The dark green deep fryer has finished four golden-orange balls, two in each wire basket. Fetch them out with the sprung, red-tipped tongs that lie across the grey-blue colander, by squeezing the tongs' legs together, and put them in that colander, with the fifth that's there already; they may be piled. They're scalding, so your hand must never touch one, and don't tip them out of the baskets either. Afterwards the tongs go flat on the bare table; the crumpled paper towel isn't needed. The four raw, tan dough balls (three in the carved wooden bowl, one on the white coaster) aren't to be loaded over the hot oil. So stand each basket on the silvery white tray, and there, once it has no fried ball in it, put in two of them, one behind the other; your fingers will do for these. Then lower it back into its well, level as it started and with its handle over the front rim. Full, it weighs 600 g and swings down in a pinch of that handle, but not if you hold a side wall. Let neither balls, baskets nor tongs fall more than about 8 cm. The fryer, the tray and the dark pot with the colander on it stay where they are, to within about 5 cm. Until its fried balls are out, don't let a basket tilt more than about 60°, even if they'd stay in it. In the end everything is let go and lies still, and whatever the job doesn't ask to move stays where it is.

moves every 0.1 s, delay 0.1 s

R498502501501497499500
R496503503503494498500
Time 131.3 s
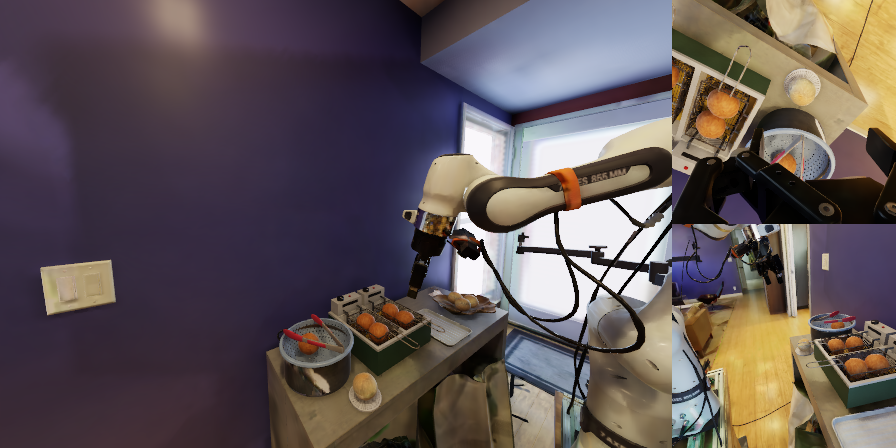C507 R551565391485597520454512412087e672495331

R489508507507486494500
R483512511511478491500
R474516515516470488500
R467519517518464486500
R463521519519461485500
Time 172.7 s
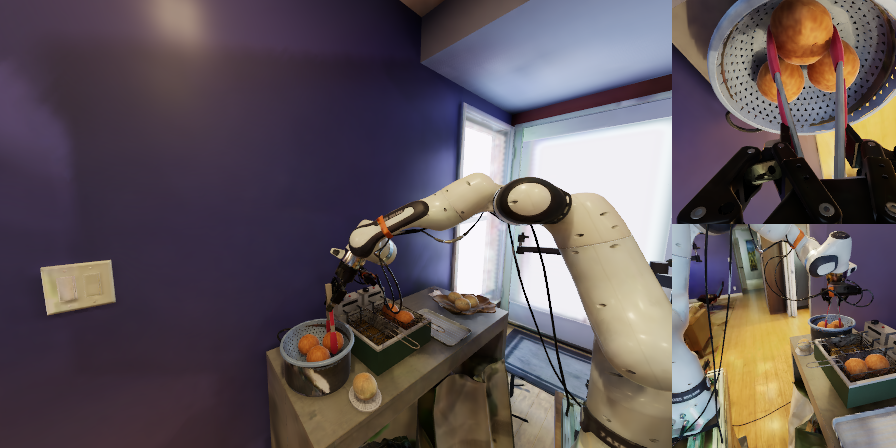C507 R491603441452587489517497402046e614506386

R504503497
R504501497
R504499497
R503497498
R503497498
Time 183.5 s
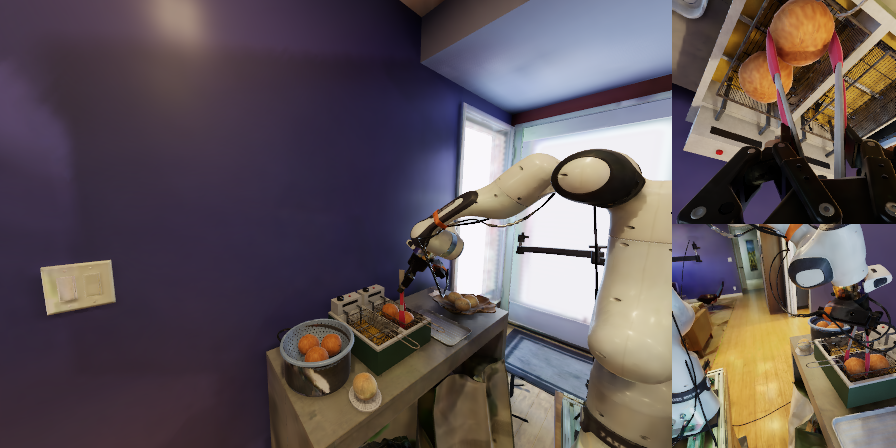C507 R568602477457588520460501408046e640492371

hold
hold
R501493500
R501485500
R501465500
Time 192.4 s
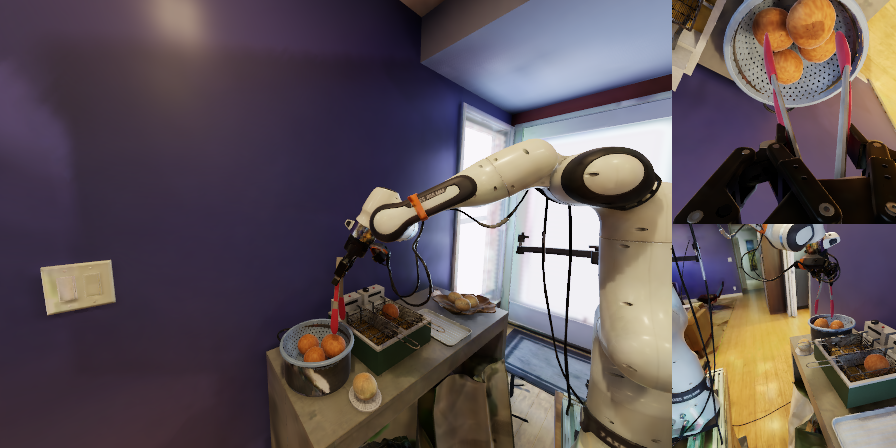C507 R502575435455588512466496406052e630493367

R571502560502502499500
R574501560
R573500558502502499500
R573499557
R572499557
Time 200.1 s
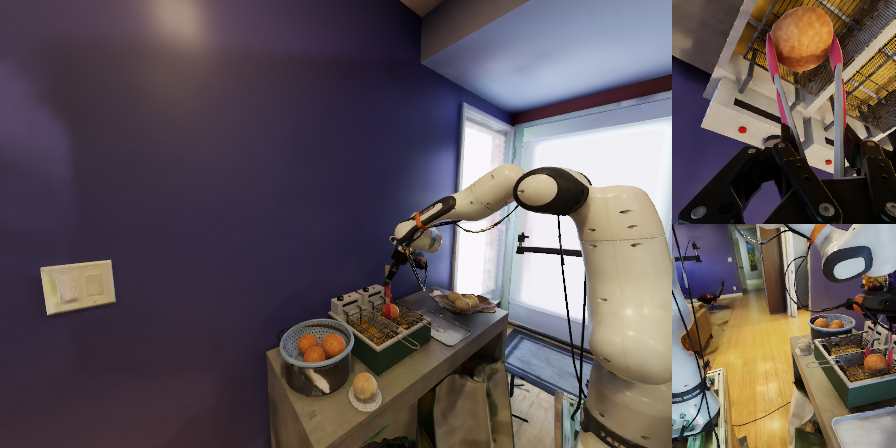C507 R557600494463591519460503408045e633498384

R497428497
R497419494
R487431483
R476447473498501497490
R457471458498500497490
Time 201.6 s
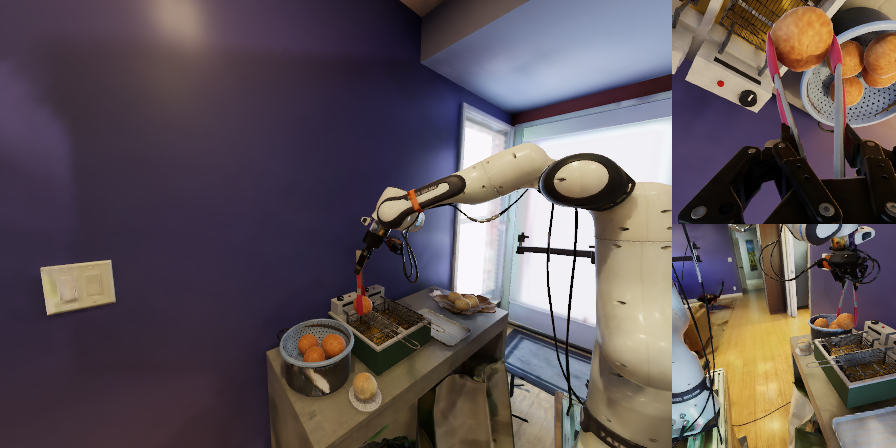C507 R521576462461591513467499406045e631495373

R499496507502503499490
R499495507502503499490
R499495507502503499490
R499495506501503499490
R498496504
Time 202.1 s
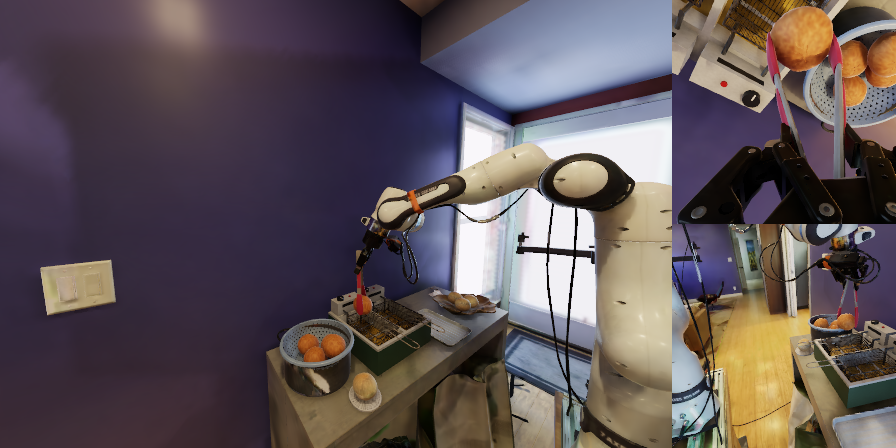C507 R521576463462591515465500406045e631495373

R498497503
R499499501
hold
hold
hold
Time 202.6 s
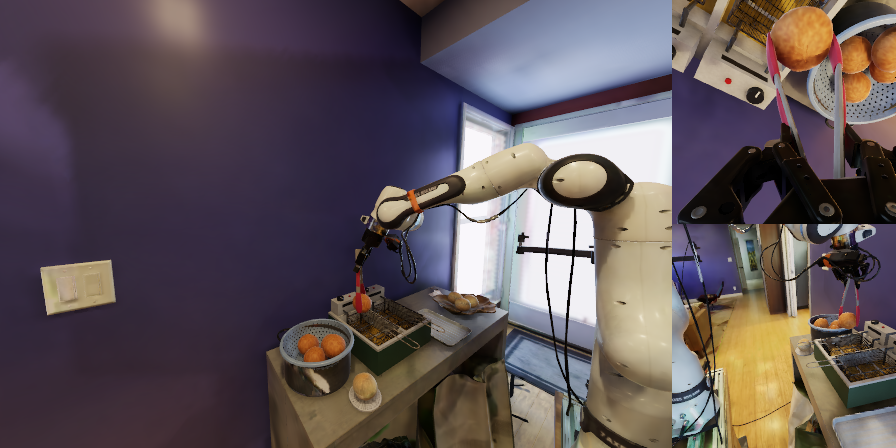C507 R521575464462591516463501407045e630495373

hold
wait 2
R497500496500498500490
R492500493500497500490
R479500485500494500490
R468500478500490500490
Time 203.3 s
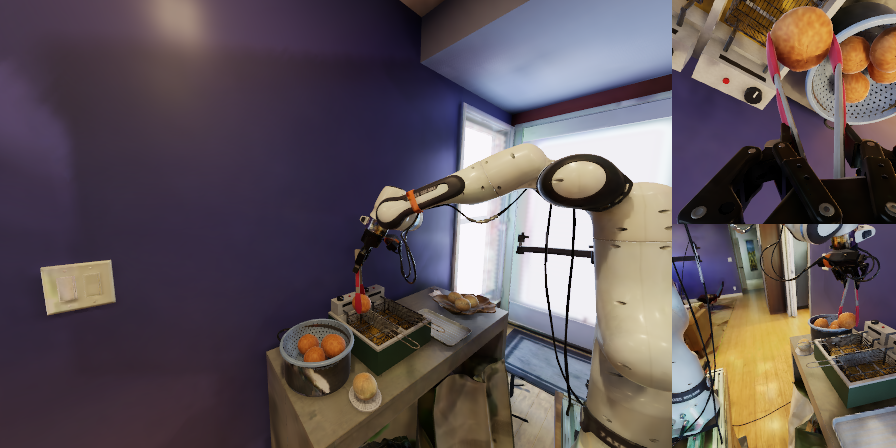C507 R519575463462591515465501406045e629495374

R451500468500486501490
R439501462499482501490
R430501457499479501490
R426502456499478501490
R424502458499478502490
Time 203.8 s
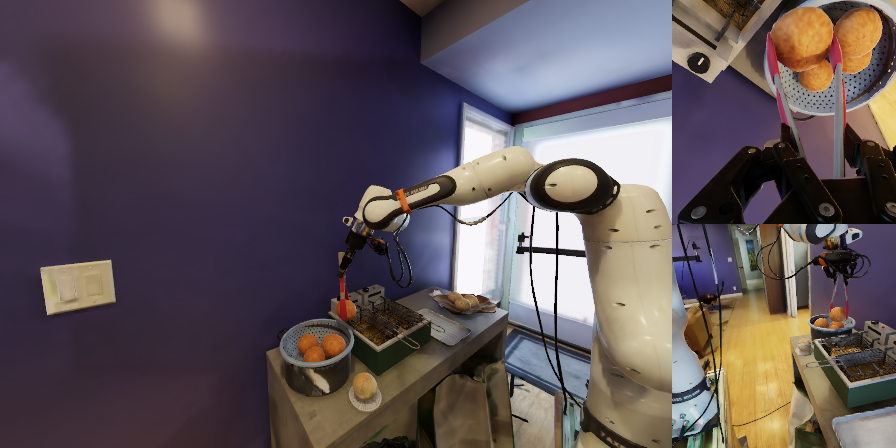C507 R501575449460591508481500402045e623498375

R424502459500478502490
R428501463500479502490
R432501466500480502490
R442506473499482502490
R450512479499485502490
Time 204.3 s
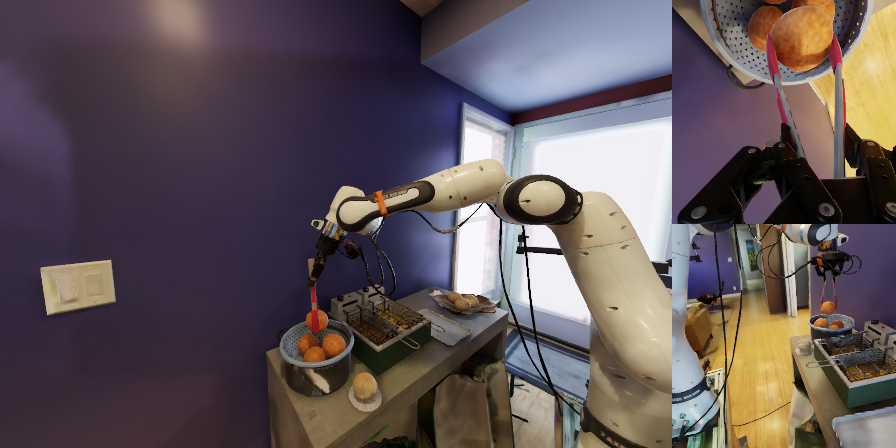C507 R473576430458591496507499400045e609507381

R465526489499489501490
R476537495500492501490
R486539499500494501490
R491536501500496502490
R492525502501497503490
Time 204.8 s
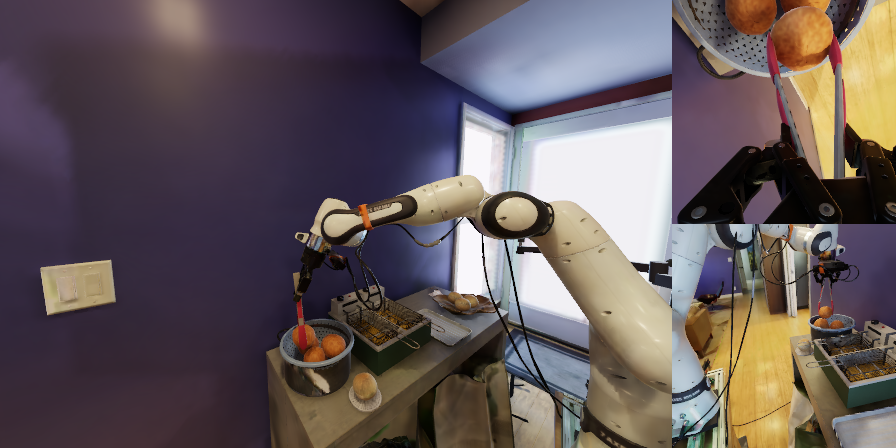C507 R465589426461592491515497401045e601515384

R494516501501497504490
R496507499501497504490
R498505499501497503490
R499504499501498503490
R499504499501498503490
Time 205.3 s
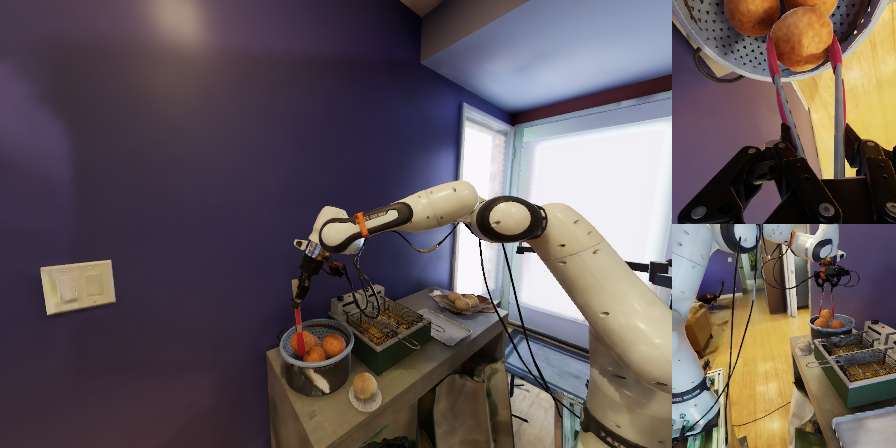C507 R464592427460591492516498401045e599517385

R499504499500498503490
R500504499500498502490
R501503498
R502503499
R502502499
R502501499
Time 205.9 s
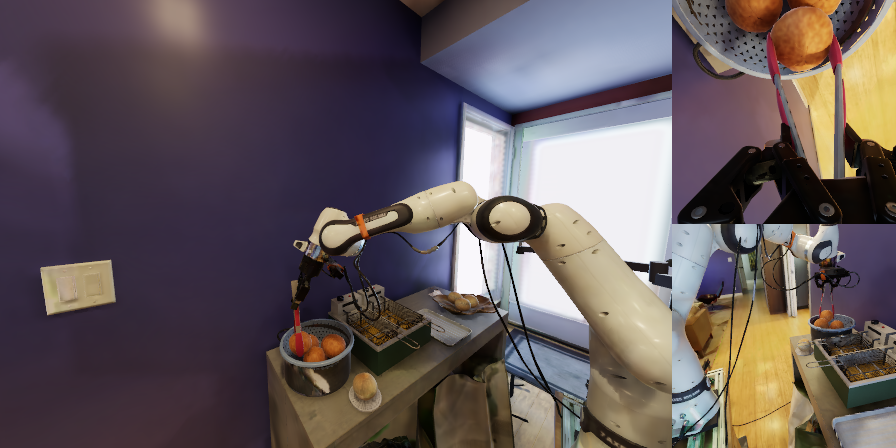C507 R463593427458590492517499402045e599517386

R502500499
R502500499
R502499499
R502499499
R502499498
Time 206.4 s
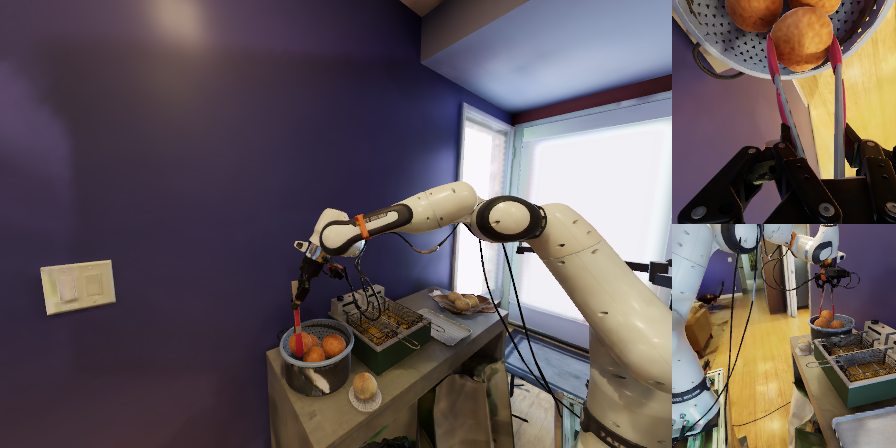C507 R463593427458590491517498402045e600517386

R502499498
R502499498
R502499499500500500514
R502499499500500500505
R502499499500500500505
R501498499
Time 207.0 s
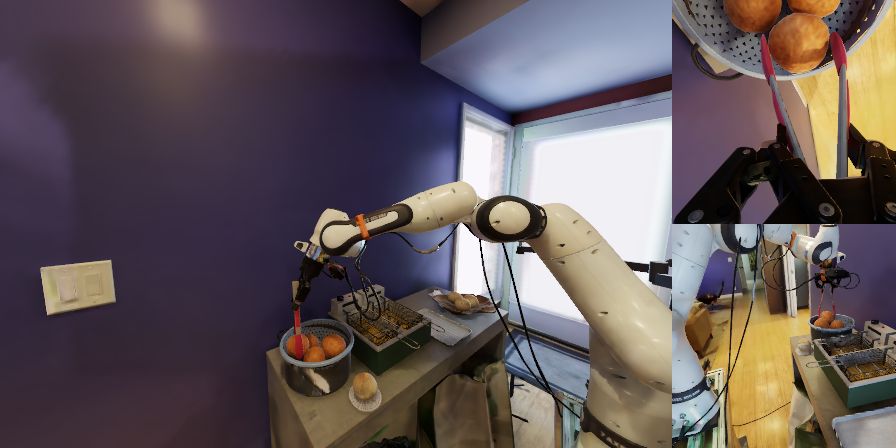C507 R464593427458590491517498402051e600517386

R501498500
hold
hold
hold
hold
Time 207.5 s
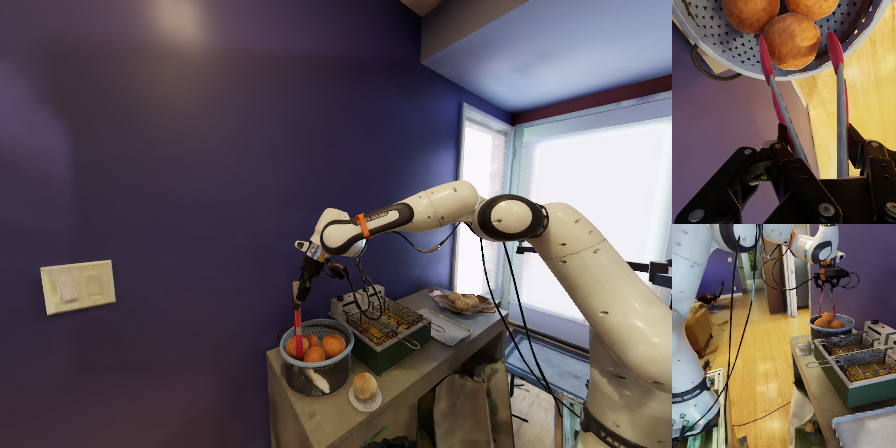C507 R464593426458590491517498402050e600516385

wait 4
R498495501
R498489501
R498473501
R499458500
R503448503
R508444506
R520455515
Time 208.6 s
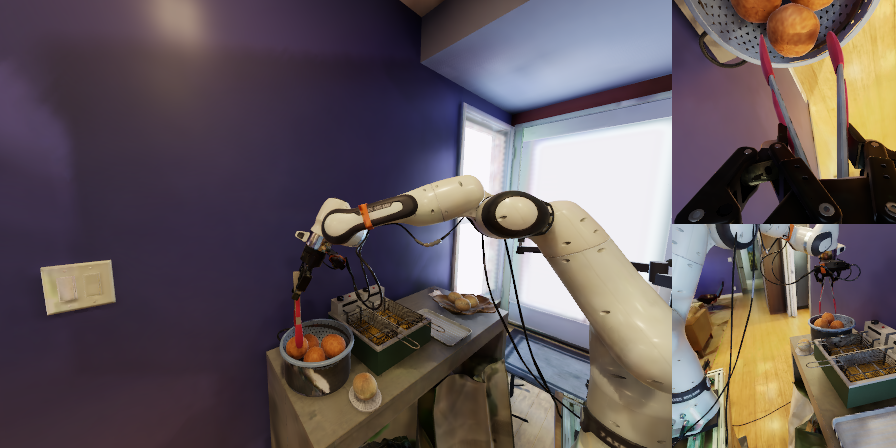C507 R464582427457590492518500402050e602514385

R531468524499501498500
R547485536499501497500
R561496544499500497500
R572503548499500497500
R578504549499500497500
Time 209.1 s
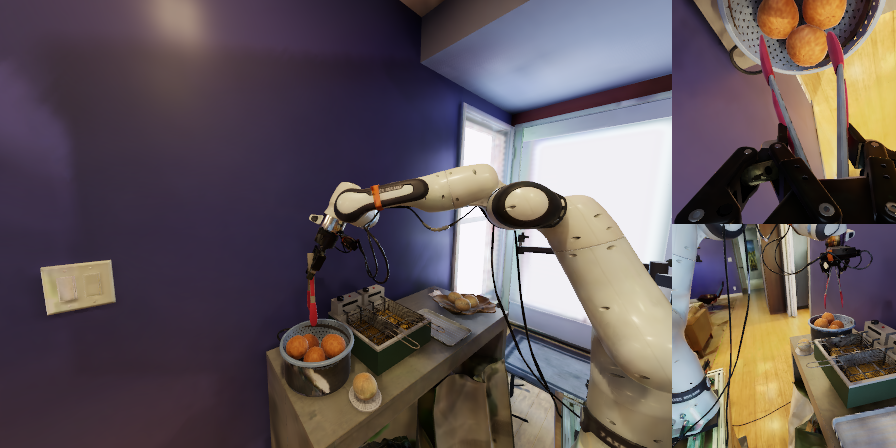C507 R478571439457590492517499401050e610508385

R579502546500499496500
R578500543500499497500
R569499537
R561499532500499498500
R549499524
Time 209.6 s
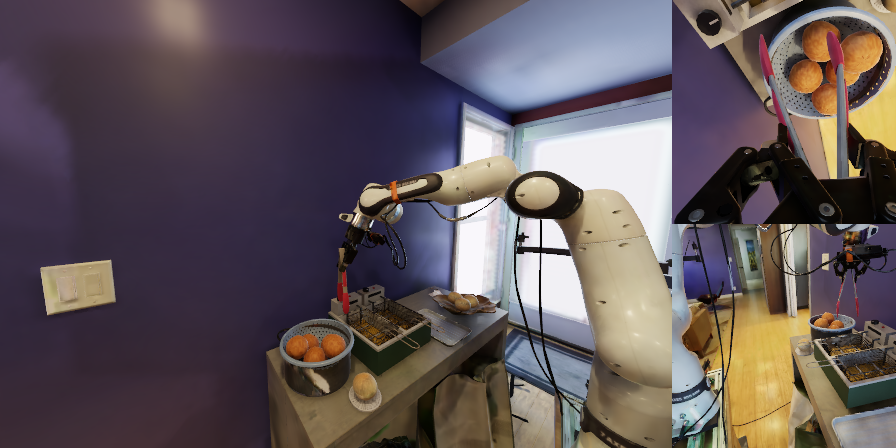C507 R506572460459591492517499401050e622502386

R539499518
R526499511
R517499506
R509499501
R504498498
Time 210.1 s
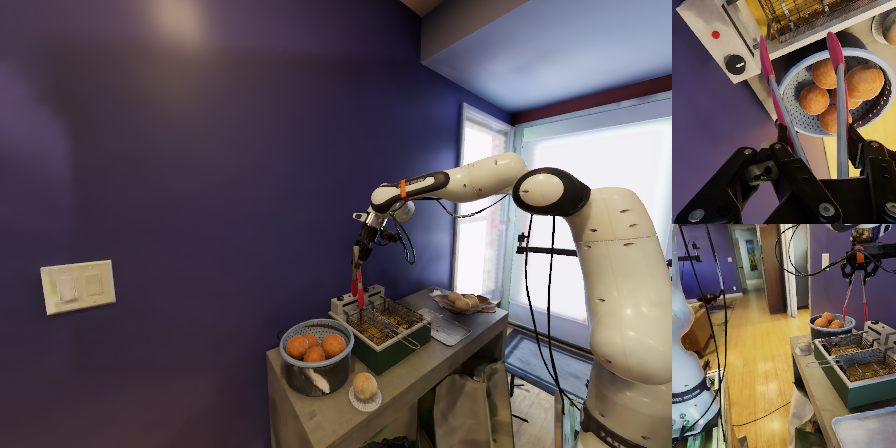C507 R519573468460591493517500401050e626500385

R502498497
R501497497
R501497497
R501497498
R501498498
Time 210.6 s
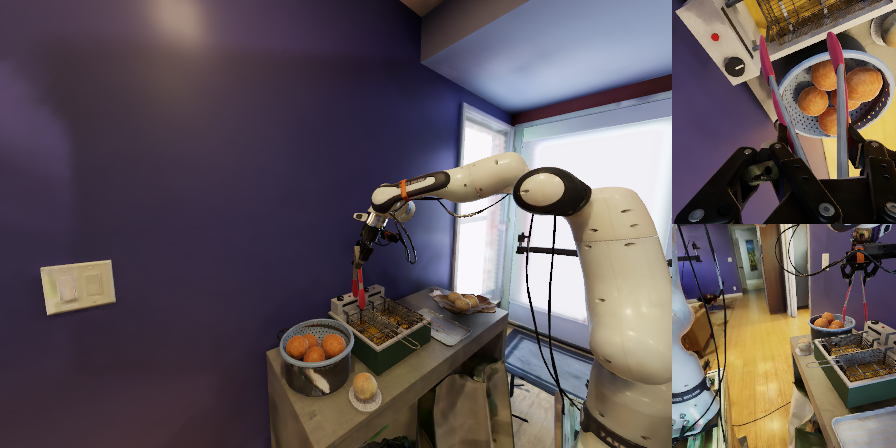C507 R519573467460591492518499402050e627500385

R500498500
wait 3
R499499501
R498499501
R498499501
R498499501
R498500501
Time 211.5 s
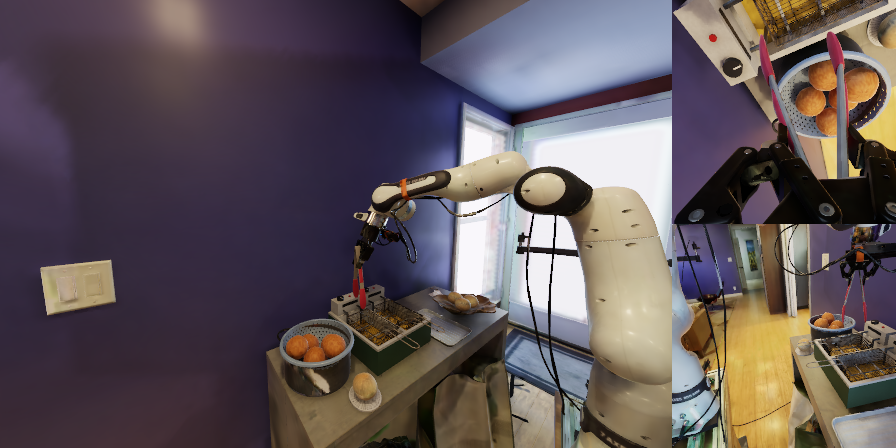C507 R520572467460591492518499402050e627500385

hold
hold
R499501501
R499501501500500499460
R499501501500500499460
R499501501500501499460
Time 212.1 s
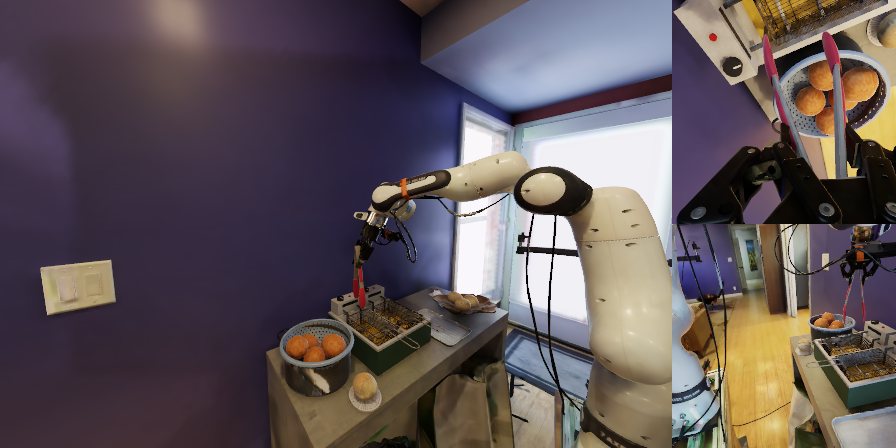C507 R520572467460591492518499402041e627500385

R498502502500501499464
R499502501500501499473
R499502501500501499480
R500501501500501499480
R500500501500501499480
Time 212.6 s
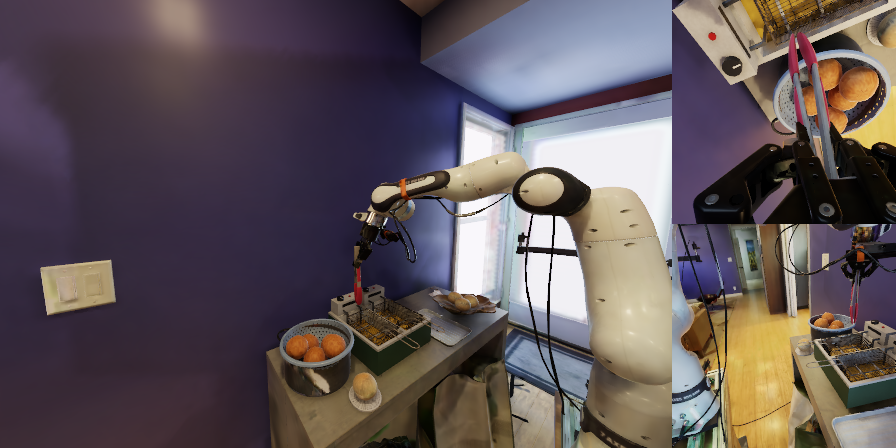C507 R519572467460591491518498402020e626500385

hold
hold
hold
hold
R506501505501499499490
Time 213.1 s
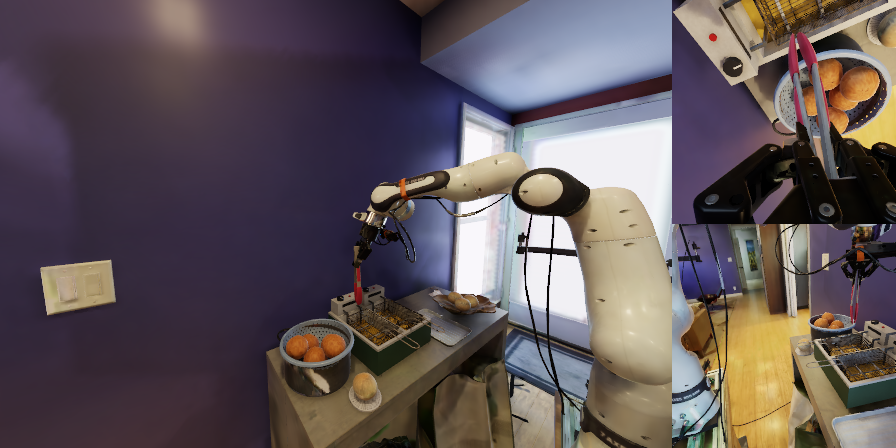C507 R519572467461592491517498402020e626500385

R510501509501498498490
R523502522503497496490
R533502533504495493490
R546503548505492491490
R555503558506489489490
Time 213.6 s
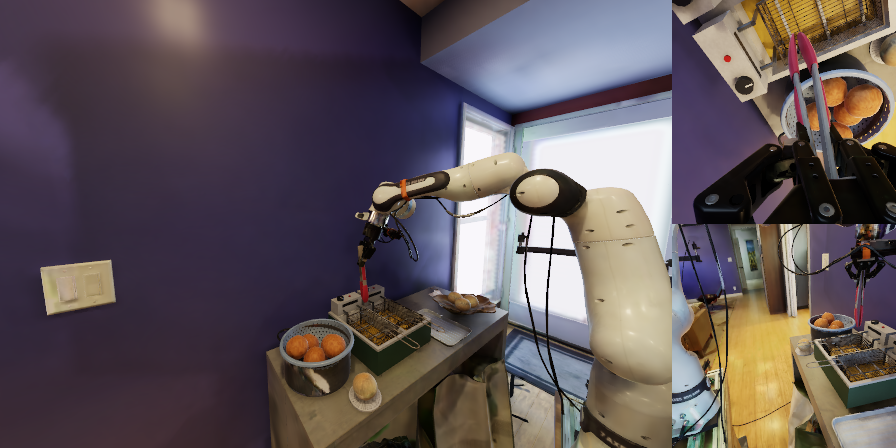C507 R526573473467594494519500402020e626501387

R560504564506488489490
R561505567506488488490
R559505567506487488490
R558505566506487488490
R556510566506486488490
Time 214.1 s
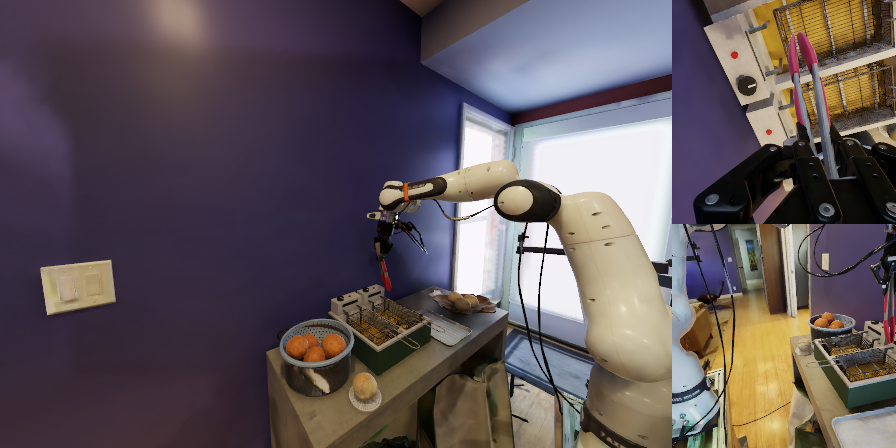C507 R552574496485599499529504404020e626507396

R555514565506486487490
R554524564506486487490
R552532562506486486490
R549543559506485486490
R547550556507485486490
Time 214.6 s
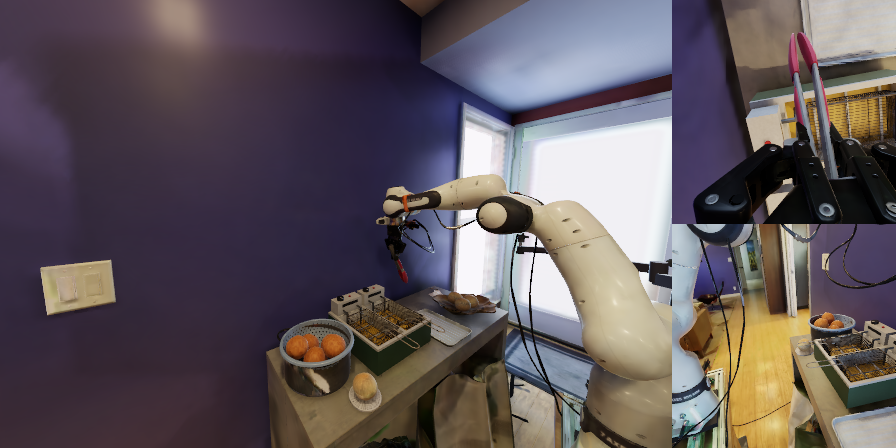C507 R577583521508599508544504410020e625518408

R542558553507485486490
R539564551508485487490
R535563546507485488490
R532561542507486489490
R527551534506488491490
